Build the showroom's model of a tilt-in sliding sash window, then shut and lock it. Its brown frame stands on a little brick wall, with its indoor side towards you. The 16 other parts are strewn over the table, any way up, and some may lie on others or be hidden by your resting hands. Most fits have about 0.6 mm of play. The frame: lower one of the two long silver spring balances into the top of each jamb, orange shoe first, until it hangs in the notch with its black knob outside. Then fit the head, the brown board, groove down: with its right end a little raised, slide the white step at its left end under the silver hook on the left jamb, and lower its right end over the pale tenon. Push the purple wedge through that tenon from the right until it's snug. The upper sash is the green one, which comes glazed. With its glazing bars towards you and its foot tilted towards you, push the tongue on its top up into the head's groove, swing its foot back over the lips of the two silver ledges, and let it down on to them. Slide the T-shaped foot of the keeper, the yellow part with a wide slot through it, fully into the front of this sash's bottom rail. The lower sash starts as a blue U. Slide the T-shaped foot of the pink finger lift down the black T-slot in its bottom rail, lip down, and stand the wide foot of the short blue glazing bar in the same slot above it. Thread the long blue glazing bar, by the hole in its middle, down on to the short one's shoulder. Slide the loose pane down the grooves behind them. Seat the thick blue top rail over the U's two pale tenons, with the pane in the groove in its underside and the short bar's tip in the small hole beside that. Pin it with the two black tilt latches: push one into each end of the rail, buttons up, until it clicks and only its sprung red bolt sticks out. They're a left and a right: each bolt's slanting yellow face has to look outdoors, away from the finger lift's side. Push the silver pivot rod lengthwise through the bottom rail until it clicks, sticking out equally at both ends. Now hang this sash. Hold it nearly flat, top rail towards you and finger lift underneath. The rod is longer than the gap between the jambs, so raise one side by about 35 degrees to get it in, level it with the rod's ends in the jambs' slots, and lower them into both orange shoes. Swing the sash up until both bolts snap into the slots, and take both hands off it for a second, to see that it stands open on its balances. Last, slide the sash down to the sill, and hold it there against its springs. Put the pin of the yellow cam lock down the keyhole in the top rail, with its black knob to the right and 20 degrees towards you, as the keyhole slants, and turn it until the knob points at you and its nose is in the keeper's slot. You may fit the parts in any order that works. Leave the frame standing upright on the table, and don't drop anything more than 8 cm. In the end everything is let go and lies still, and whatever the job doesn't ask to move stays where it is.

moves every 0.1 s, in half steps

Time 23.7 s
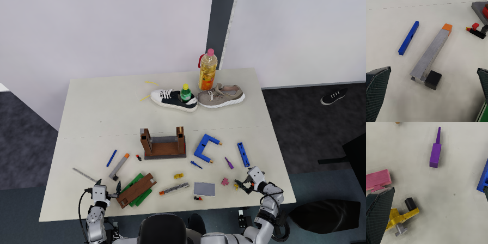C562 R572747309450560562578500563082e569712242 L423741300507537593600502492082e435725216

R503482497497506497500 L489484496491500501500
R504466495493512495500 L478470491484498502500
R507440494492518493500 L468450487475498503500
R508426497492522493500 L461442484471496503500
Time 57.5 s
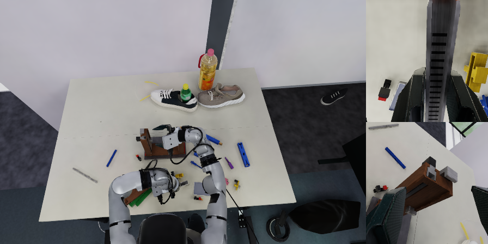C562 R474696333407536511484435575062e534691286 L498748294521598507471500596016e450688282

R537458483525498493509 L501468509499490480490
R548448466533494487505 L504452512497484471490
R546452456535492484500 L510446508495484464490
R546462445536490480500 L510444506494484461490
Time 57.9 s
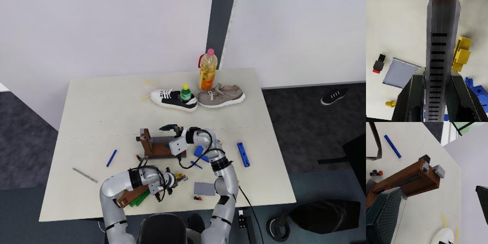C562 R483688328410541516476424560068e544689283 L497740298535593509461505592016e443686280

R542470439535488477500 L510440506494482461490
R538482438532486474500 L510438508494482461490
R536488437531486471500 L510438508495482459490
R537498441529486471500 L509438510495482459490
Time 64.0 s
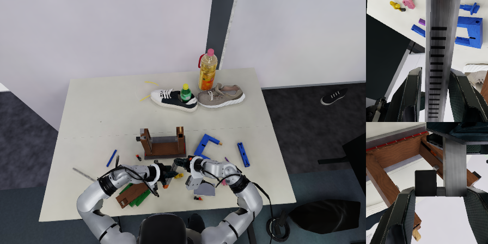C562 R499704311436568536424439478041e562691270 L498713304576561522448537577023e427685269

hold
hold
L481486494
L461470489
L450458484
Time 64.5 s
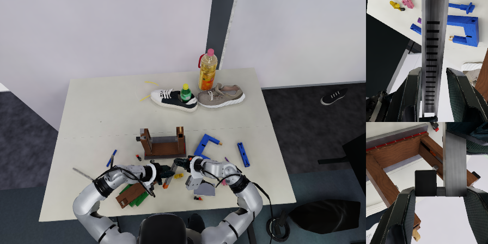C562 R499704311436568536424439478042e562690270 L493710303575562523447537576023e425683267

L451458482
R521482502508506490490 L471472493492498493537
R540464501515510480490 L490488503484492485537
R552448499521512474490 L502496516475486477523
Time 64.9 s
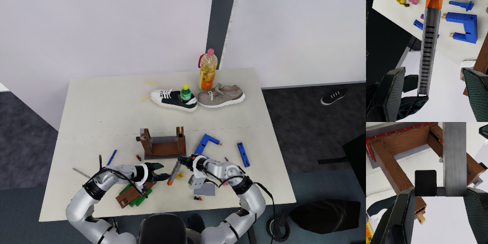C562 R504700312443570544418447478042e563687269 L489705302578559521448543573056e422681263

R552444495521512474490 L503498520472482474505
R550442499523514475490 L501500524468480472500
R549440502523516475490 L501500524468480472500
R539436511525516476490 L503500525470482473500
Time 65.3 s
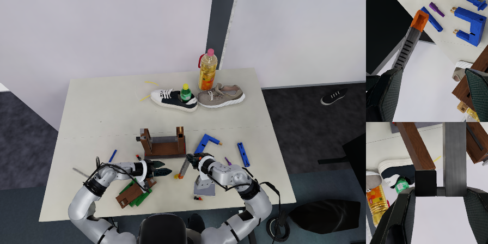C562 R513688313459568560409465478042e564679266 L490705305585549520450563559059e422683264

R536434519524518477490 L501502524472482474500
R525460519515514484490 L499502519480486481500
R511466530512514487490e484470509 L500500515481488484500
R501460546514514486490e471464519 L500500515479488483500
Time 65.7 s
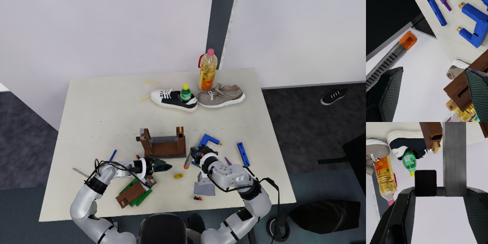C562 R515676316469562572405476480042e561674268 L490704308589541521454576546059e423686265

R497456551514514486490 L500502515479488483500
R489474560511514483490 L500502517479486483500
R481474563510516480490 L500502517480486481500
R476474566510516480490 L500502517478486480500
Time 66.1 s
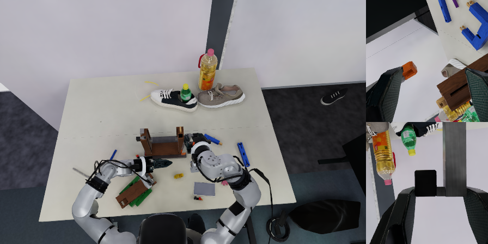C562 R510668325477557579403485483042e552668273 L490705311591534523460585533059e423687265

R477480568512520477490e433460521 L501500520474486479500
R474488569511520472490e428460514 L502500522471484475500
R482504560508518475490 L501500524470482473500
R494518552503514482490 L498500525470480473500
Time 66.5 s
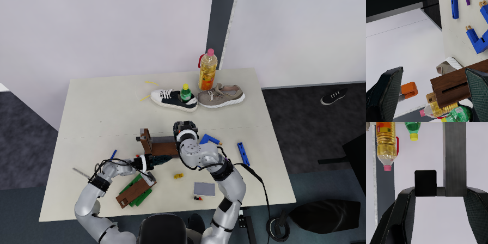C562 R504666335490554583401498489042e541663277 L491704314593524526471594516059e424690266

R507524542502512490490 L500500526468480472500
R503526536502506494490 L501500524468480472500
R504518523 L501500524468482472500
R506510513 L499500523468482472500
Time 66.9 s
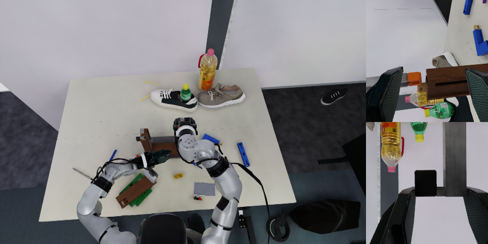C562 R504669340493554584400500492042e539664278 L492704318593514534487599495059e425693266

R502504505 L501500524468482472500e504528500
R503504503 L498500525467482474500e505528498
R503504503 L501494524470482473500
R503504503 L501488524473482472500
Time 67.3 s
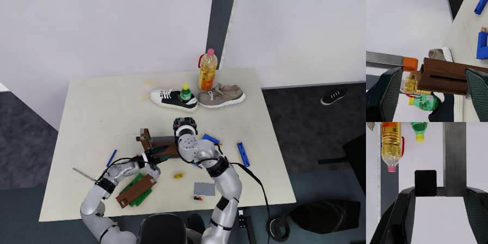C562 R504670341494554584400501492042e539664279 L492705323590507542504597476059e426697266

R503502503 L502494522471482471500
L502496522470482473500
L502496522470482473500
L502496522472484474500
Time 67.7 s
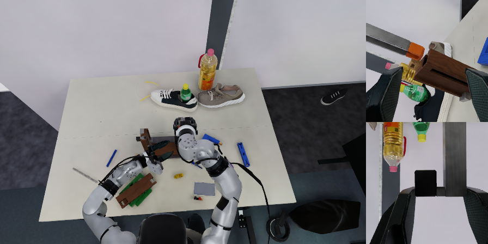C562 R505670341495554584400502493042e538664279 L492704327586501552523589461059e427700266

L503498514480490481500
L501498513483490483500
L501498513481488482500
L502498512481490482500
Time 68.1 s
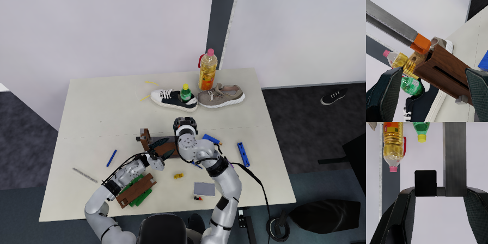C562 R505670341495554584400501493042e538664279 L493704329582498557534582454059e428701267

L501498513481490482500
L501498513480488481500
L501498509486492488500
L501498503494496493500
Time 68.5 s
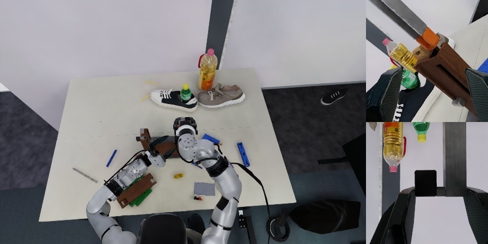C562 R505670341495554584400501493042e538664279 L493704332578496563545572448059e429702267

hold
hold
hold
hold
hold
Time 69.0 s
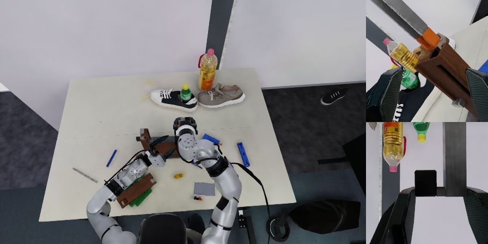C562 R504670341495554584400501493042e538664279 L493704332577496563546572448059e429703267

hold
hold
hold
R498500499506500502490
R498500499510500502490
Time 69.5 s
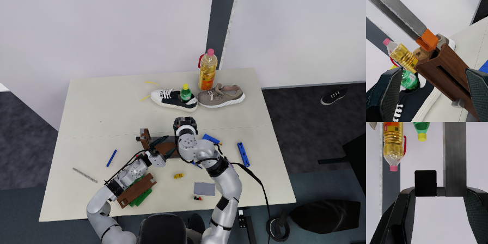C562 R505670341495553584400501493042e539664279 L493704331578496563546572448059e429703267

R498500499508500501490
hold
hold
hold
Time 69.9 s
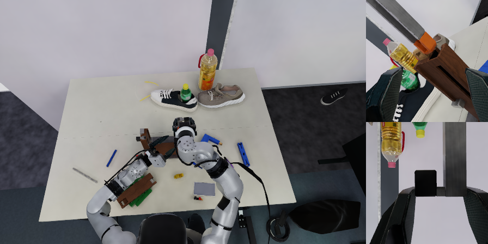C562 R504670341494550586400502492042e540665279 L493704331578496563546572448059e429703267

hold
hold
hold
R502502501
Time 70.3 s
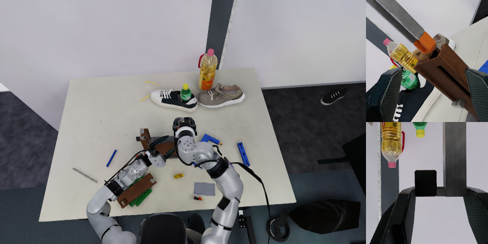C562 R504670341494550586400501493042e540665279 L493704331578496563546572448059e429703267

R500504500
R500506500
R500506500
hold
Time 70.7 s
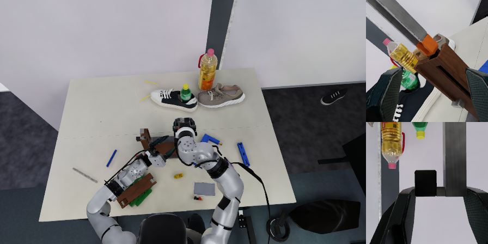C562 R504671341494550586400501493042e540666279 L493704331578496563546572448059e429703267

hold
hold
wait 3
R503502499
hold
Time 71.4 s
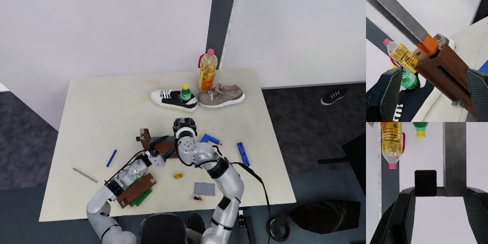C562 R504671341494550586400501493042e541666279 L493704331578496563546572448059e429703267

R500504500
R498504499
R498504499
hold
